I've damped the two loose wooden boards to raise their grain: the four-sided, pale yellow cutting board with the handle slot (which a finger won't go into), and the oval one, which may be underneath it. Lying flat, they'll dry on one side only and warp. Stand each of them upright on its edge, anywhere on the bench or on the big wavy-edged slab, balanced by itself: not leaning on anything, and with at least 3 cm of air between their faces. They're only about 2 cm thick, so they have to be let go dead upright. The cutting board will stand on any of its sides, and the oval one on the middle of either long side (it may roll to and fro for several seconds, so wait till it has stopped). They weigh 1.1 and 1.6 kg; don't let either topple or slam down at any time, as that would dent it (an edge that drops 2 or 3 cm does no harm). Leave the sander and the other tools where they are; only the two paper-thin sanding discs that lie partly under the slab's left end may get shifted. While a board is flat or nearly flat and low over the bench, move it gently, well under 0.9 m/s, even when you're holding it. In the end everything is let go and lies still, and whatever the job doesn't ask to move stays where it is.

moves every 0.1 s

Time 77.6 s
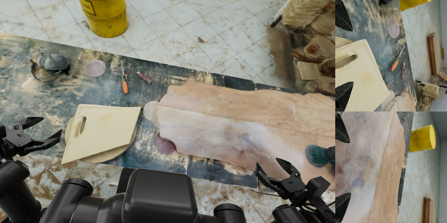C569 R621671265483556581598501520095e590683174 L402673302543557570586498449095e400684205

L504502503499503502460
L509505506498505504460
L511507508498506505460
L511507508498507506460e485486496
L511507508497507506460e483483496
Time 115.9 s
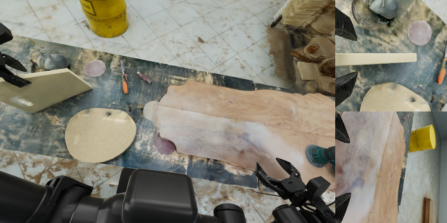C569 R621671265483556581598501520095e590683174 L370661345520597510550499413065e395582263

L502484502
L502483502
L502483502
L504484503
L505485504
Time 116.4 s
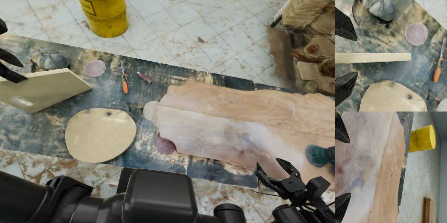C569 R621671265483556581598501520095e590683174 L371654346520597510550499413065e397581263

L506485505
L506486505
L507487504
L506489504
L503494502
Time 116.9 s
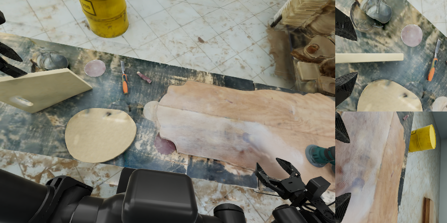C569 R621671265483556581598501520095e590683174 L374648348520597511550500413065e399579264

L501498501e498500497
hold
hold
hold
hold
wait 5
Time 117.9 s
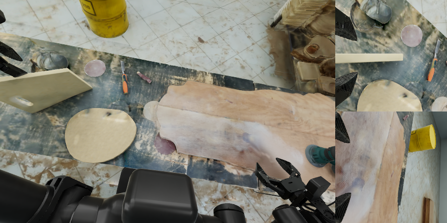C569 R621671265483556581598501520095e590683174 L374647348519598511550500413065e399579264

L506500498500501501460
L511501496500503501460
L514501495499504501460
L513501495499503501461
L514502495499503501472
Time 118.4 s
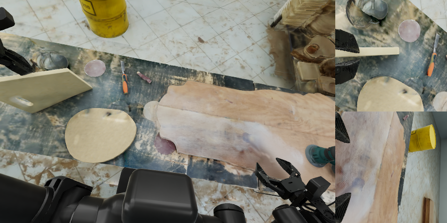C569 R621671265483556581598501520095e590683174 L380648346519598509546499411007e400576261

L513502495499503501486
L513503496499504501500
L513503496499504501500
L513504496499503500500
L513505496499503500500
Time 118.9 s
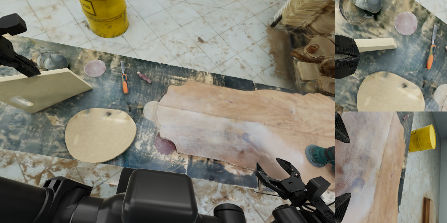C569 R621671265483556581598501520095e590683174 L386650343518598506541498409000e402573259

L513506497499504501500
L513506497499504501500
L513506497500504501500e498499496
L513507497500503501500e497500496
L514507498499503500500
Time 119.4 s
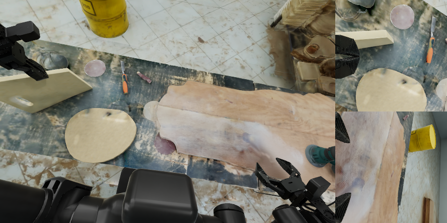C569 R621671265483556581598501520095e590683174 L392653342516599504535498406000e402572258

L513508498499504500500
L512510499499504500500
L512510498499504501500
L511510499499503501500
L512511499498503501500
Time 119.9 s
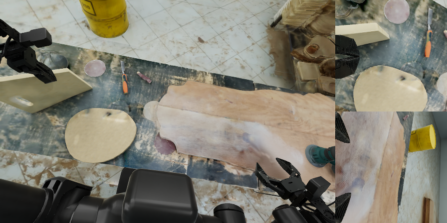C569 R621671265483556581598501520095e590683174 L398658341516599501530497405000e403572258

L511511499498504501500
L512511499499504501500
L511511499499503501500
L511511499499503500500
L511512499499504500500
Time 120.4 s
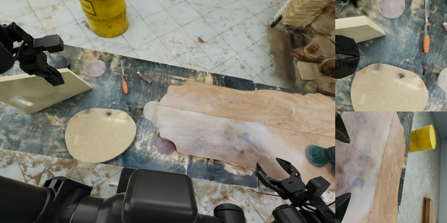C569 R621671265483556581598501520095e590683174 L403662341515599499524495403000e405572260

L511512499498504501500
L511512499498504501500
L511511499499504501500e499504504
L511511499499503501500e498504504
L513512499499503500500
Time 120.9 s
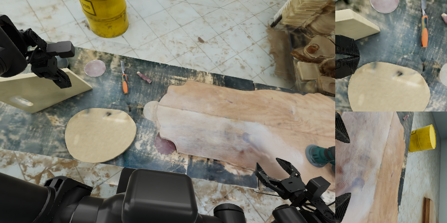C569 R621671265483556581598501520095e590683174 L408667340513599496519494402000e405573262

L512512499499504500500
L511512499498504500500
L511511499498503501500
L511512499499503501500
L511512499499504501500
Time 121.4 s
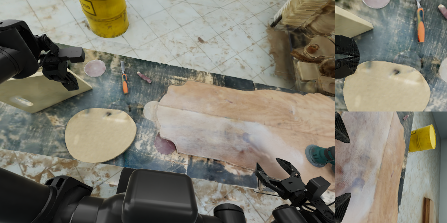C569 R621671265483556581598501520095e590683174 L414673340512599494512492401000e407574265

L511512499498504501500
L511511499499504501500
L511512499499504501500
L511511499498503500500
L512511499498503500500
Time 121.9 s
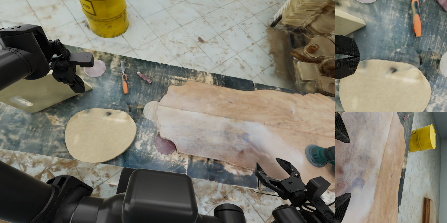C569 R621671265483556581598501520095e590683174 L419678340510599491507490401000e409575269

L511511499499504501500
L512512499499504501500
L511512499499504501500e501506507
L511512499499504500500e500506507
L512512498499503500500
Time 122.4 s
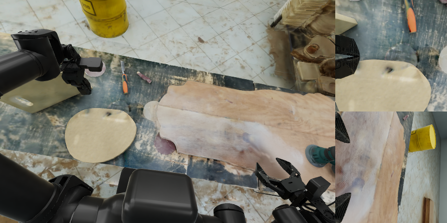C569 R621671265483556581598501520095e590683174 L424683340508599490500490401000e411577272

L511512498498503501500
L512511498498503501500
L512511499499503500500
L512512499499504500500
L512512498498504500500
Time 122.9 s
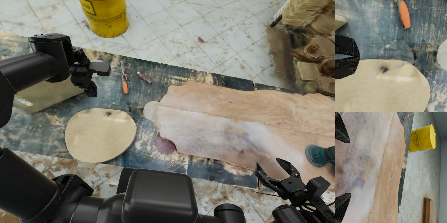C569 R621671265483556581598501520095e590683174 L430688339506599487495487401000e414578275

L511512499498503501500
L511511500499503501500
L511511500499504501500e503507508
L511511499499504500500e502507508
L512512498499503500500
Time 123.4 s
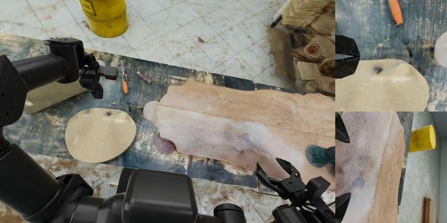C569 R621671265483556581598501520095e590683174 L435693339504599486489486402000e417580279

L511512498498503501500
L512512498498503501500
L512512499499503500500
L512512500499503500500
L511511499499504500500
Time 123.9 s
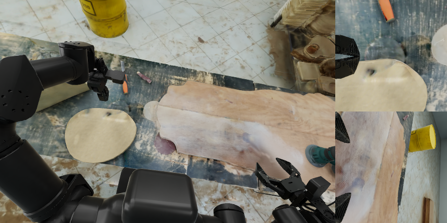C569 R621671265483556581598501520095e590683174 L440697339502599483484484403000e420583282

L511511499499504501500
L509510500499503501500
L509509500499502501500e503508507
L507508500499502500500
L508508499
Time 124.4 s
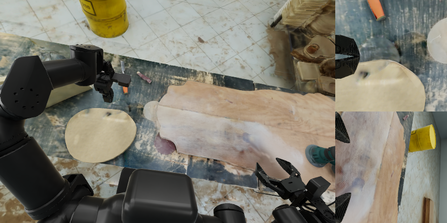C569 R621671265483556581598501520095e590683174 L445702338500598482479482404000e423585285

L506507500499502500500
L506507500
L506506500
L505506499500501500500
L505505500
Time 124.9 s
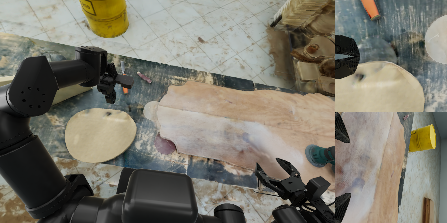C569 R621671265483556581598501520095e590683174 L447704338499598482477482404000e424587287

L504504499499501500500
L503504499
L503504500
L504504500
L504503500
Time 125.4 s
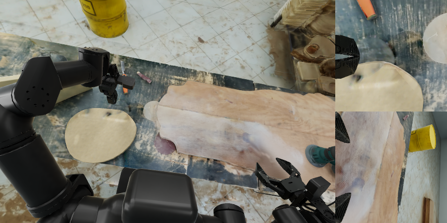C569 R621671265483556581598501520095e590683174 L449706338499598481476481405000e425588288

L503503500
L503503500
L503503500
L503503500
L503503500
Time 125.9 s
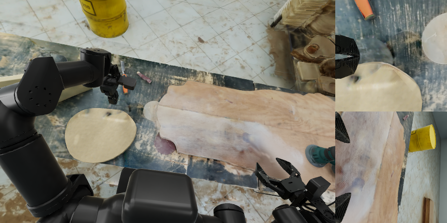C569 R621671265483556581598501520095e590683174 L450707338499598481476481405000e426588288

L503503500
L503503500
L503503500
L503503500
L502503500
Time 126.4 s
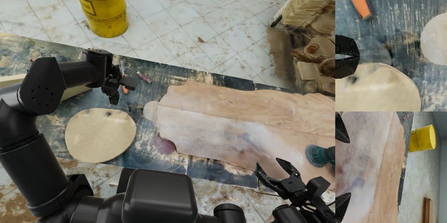C569 R621671265483556581598501520095e590683174 L451708338499598481476481405000e427589289

L502503500
L502502500
L502501500
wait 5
L500507499
L500512498
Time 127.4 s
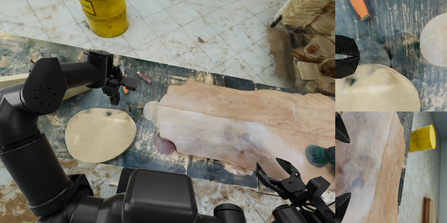C569 R621671265483556581598501520095e590683174 L451710338499598481476482405000e427590289

L499515496
L499510497
L498508493
L497509490
L496510487
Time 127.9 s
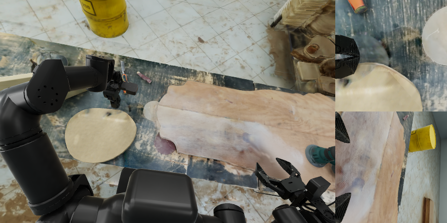C569 R621671265483556581598501520095e590683174 L451715336499598481476482405000e427591290

L496505486
L496502482
L495502478
L494501479
L495501481
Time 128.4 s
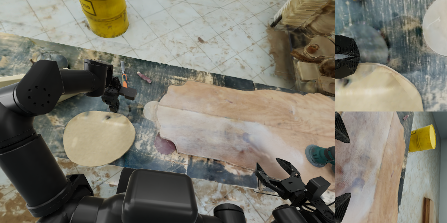C569 R621671265483556581598501520095e590683174 L450715330499598482476483405000e425589288

L495501481e489497494
L495501480e488498494
L496501480
L497501482
L496501483
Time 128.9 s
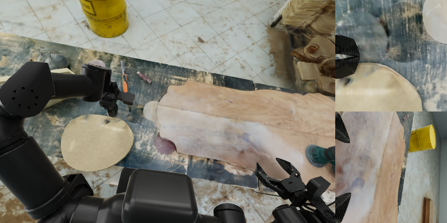C569 R621671265483556581598501520095e590683174 L449715324499598482476483404000e421587285

L496501484
L496498485
L496495487
L497491491
L498487495
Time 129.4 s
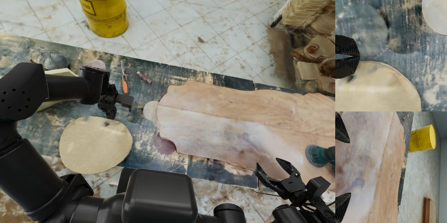C569 R621671265483556581598501520095e590683174 L447713320499598481476482405000e419584283

L499485497
L499485500
L500489500e493497494
L500495500e493500497
L501498499
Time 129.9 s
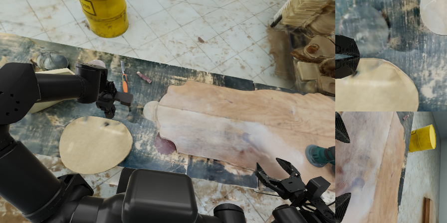C569 R621671265483556581598501520095e590683174 L447708319499598481476481405000e418582281

hold
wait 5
L497499495503501499540
L495499490506501497540
L494498486506501497540
L494498486506501497531
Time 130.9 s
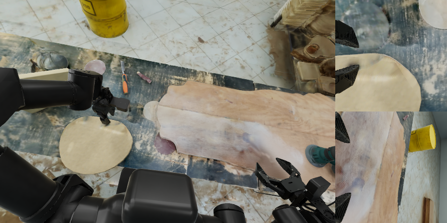C569 R621671265483556581598501520095e590683174 L446708315502599488474489404041e412580275

L495498486507501496520
L494498486506501496511
L494498486506501497500
L495498487507501497500
L495498486506501496500e477501476
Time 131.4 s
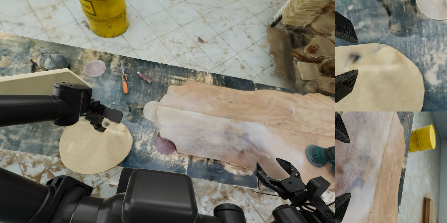C569 R621671265483556581598501520095e590683174 L443707309508600500471503404056e402577264

L495497486506501496500e476503474
L495498486507500496500
L495498486507501496500
L494498486506501496500
L495497487506500496500
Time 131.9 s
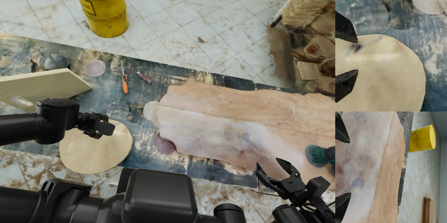C569 R621671265483556581598501520095e590683174 L440706303516598512469516406056e393577252

L495498487506500497500
L495498486506501497500
L494498485506501496500
L493498486506500496500
L493498486506500497500
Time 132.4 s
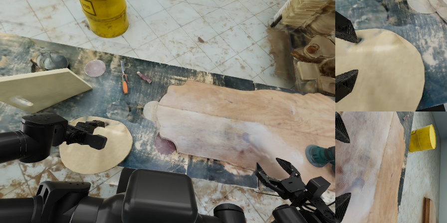C569 R621671265483556581598501520095e590683174 L438705296523595523469530410056e391574240

L493498486507501497500
L493498485506501497500
L493498485505500497500
L493498486506500497500
L493499485506500496500
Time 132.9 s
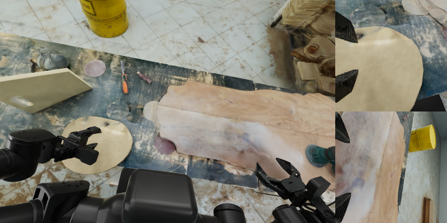C569 R621671265483556581598501520095e590683174 L436704290530589534468543415056e393570231

L493499484506500496500
L492499485506499497500
L493499485505499497500
L494499485505500497500
L493499485506500497500
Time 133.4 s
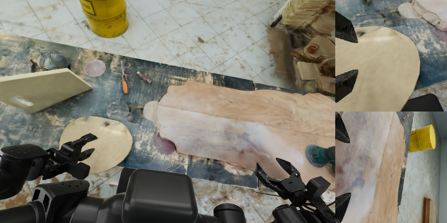C569 R621671265483556581598501520095e590683174 L433703284535583543470554421056e395568227

L493499484505500496500
L493500484505500496500
L491500485505500497500
L492500484505500497500
L492500485505500497500
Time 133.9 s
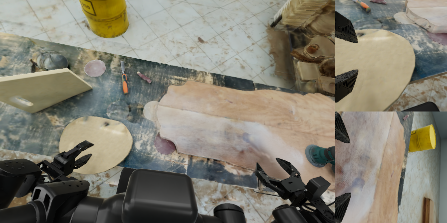C569 R621671265483556581598501520095e590683174 L431701277543574552472566430056e395569225

L492500485505499497500
L493500485505500497500
L493500484505500497500
L492500484506500497500
L493501485506500497500
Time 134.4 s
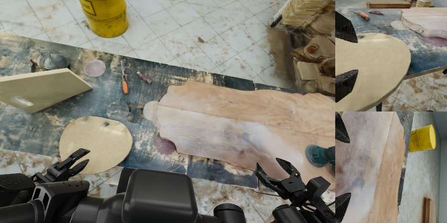C569 R621671265483556581598501520095e590683174 L429700270549564560476575439056e391572224

L493501485505500497500
L493500485505500497500
L493500485506500497500
L494501485506500497500
L494501485506500497500
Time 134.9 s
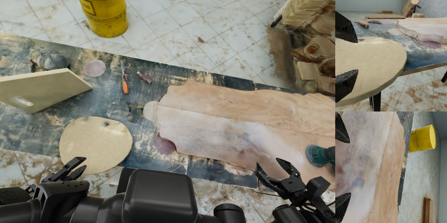C569 R621671265483556581598501520095e590683174 L427699263553553566480583449056e386578223

L494501485506501497500
L494501485505501497500
L494502485505501497500
L495502485506500497500
L495503485506500497500
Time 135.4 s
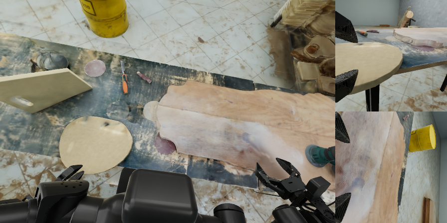C569 R621671265483556581598501520095e590683174 L425699256558542570484590459056e380586221

L496504485506501496500
L495504485506501497500
L496507486506501497500
L497509487506501497500
L497509487506501497500
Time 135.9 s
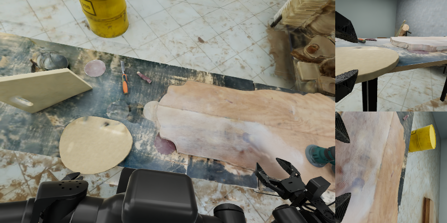C569 R621671265483556581598501520095e590683174 L423701250562529573490595471056e374599221

L498511489506501497500e491528494
L499513491506502496500e491530494
L499513495507501496500
L499515497506501497500
L500516498505501497500
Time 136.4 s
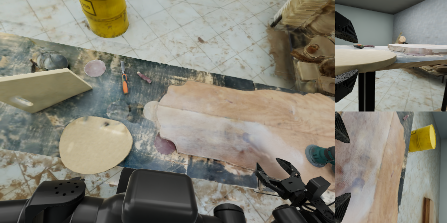C569 R621671265483556581598501520095e590683174 L423707246565516575496598482056e370614221

L500515499505501498500
L501513502503501499500e498520502
L501511504e499511497
L500509507
L500508506
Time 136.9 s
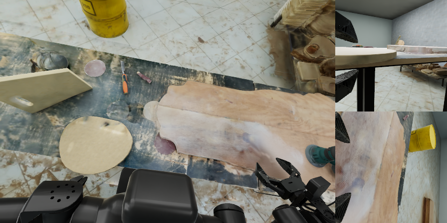C569 R621671265483556581598501520095e590683174 L424713248566512574497599486056e369623223

L501506506
L500504506
L500502507e501497489
L500502507e501497487
L498501507
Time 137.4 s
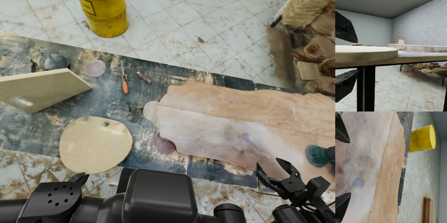C569 R621671265483556581598501520095e590683174 L425714251566513574497599486056e369623221

L499501506
L499501504
L499501504
L499501504e501497487
L499500504e502497485
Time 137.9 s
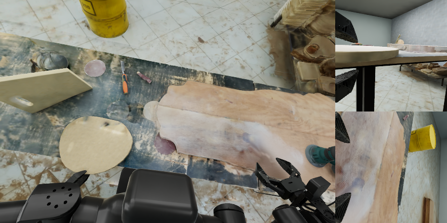C569 R621671265483556581598501520095e590683174 L425715254566513574497599486056e369623219

L497499504
L499500503
L499500503
L499500503e501499490
L499500502e502499487
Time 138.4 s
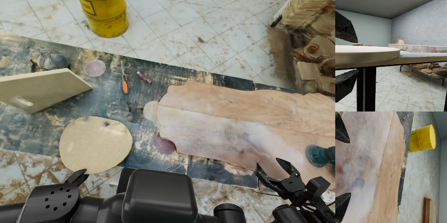C569 R621671265483556581598501520095e590683174 L425714255566512574497599486056e369622216

L498500502
L499500503
L499501502
L499500502
L500500502e502500490
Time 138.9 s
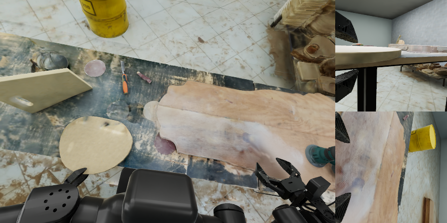C569 R621671265483556581598501520095e590683174 L425715256566512574497599486056e370622214

L500500502e502499488
L498500503
L498500502
hold
hold
